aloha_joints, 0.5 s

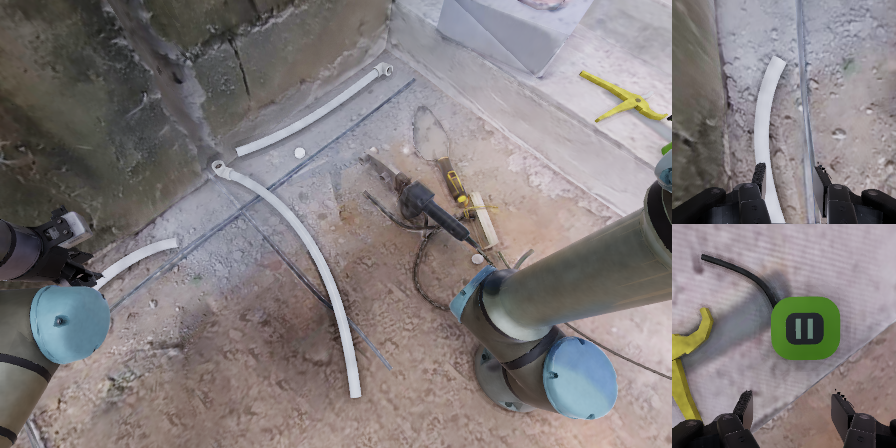R joints 21 -85 94 -99 -90 -144, 313 -789 260, 0 1 -100, -97 24 0, 66. L joints 74 -99 123 -123 -83 -123, 455 394 167, 16 7 -98, -93 -31 -18, 41. Camera 153 -3 752, 37 -13 -92, -33 -94 0
[1.291, -1.722, 2.155, -2.150, -1.454, -2.149, 0.47, 0.366, -1.488, 1.642, -1.730, -1.566, -2.515, 0.75]

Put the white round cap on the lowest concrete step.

[1.291, -1.722, 2.155, -2.150, -1.454, -2.149, 0.47, 0.662, -1.610, 1.817, -1.789, -1.569, -2.064, 0.62]
